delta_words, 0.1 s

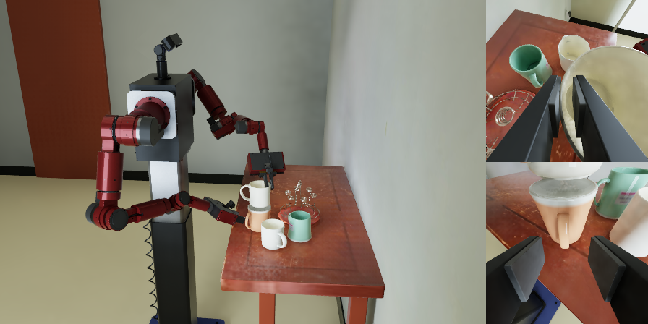R -20 825 1601, 74 51 44, 51 0 -86, 44. L 110 715 1663, 12 75 -66, -98 -2 -19, 11. Camera 904, 0 34 94, 100 0 0

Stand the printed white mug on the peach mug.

R right 3 up 8 near 5 tipaway 0 close 1 L right 1 down 9 away 2 tipaway 1 cw 1 close 11
